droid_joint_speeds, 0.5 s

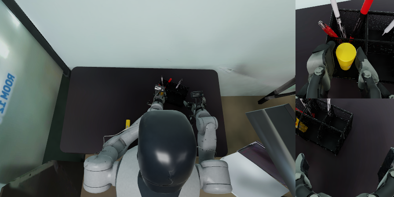R joints -90 -79 94 -126 -76 -4 64, 453 -247 196, 80 13 -59, 15 -99 -1, 121. L joints 57 -91 -39 -70 68 35 -20, 552 -45 104, 88 -19 -43, -21 -98 0, 32. Camera 29 35 1310, 36 2 -93, 3 -100 -1

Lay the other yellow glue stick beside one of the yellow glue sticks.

[0.00, 0.00, 0.00, 0.00, 0.00, 0.00, 0.00, 0.00, -0.01, 0.02, 0.00, -0.06, 0.01, 0.01, -0.06, 1.00]
